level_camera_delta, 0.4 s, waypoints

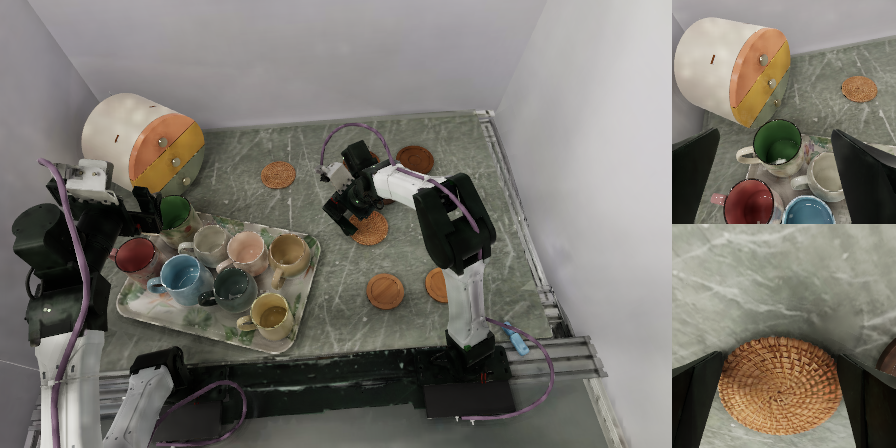R 34 892 538, -34 91 25, 58 0 81, 92. L -382 568 397, 2 14 99, 99 14 -4, 92. Camera 909, -2 87 50, 100 2 0

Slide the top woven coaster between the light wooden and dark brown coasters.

R583516464489497491501 L500500500500500500500
